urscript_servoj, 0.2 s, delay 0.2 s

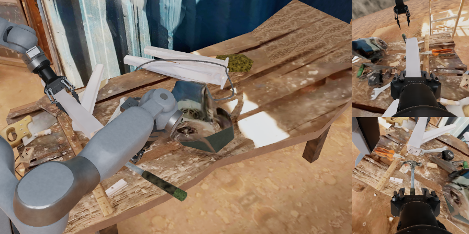R joints -2 19 -42 96 11 4 -75, 425 -297 139, 2 41 -91, 92 34 17, 59. L joints 37 -23 27 -123 -25 25 32, 356 40 123, 22 -70 -68, -97 -6 -25, 54. Camera 61 -996 998, 43 60 -67, 81 -58 0
servoj([-0.0424, 0.3326, -0.7273, 1.6760, 0.1977, 0.0673, -1.3106]) # right
rq_move(106) # right
servoj([0.6488, -0.4036, 0.4670, -2.1501, -0.4279, 0.4388, 0.5645]) # left
rq_move(120) # left

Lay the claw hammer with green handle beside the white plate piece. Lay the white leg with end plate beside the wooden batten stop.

servoj([-0.0418, 0.3326, -0.7273, 1.6739, 0.1987, 0.0673, -1.3116]) # right
rq_move(105) # right
servoj([0.6870, -0.4364, 0.5233, -2.2625, -0.3643, 0.5061, 0.5157]) # left
rq_move(222) # left
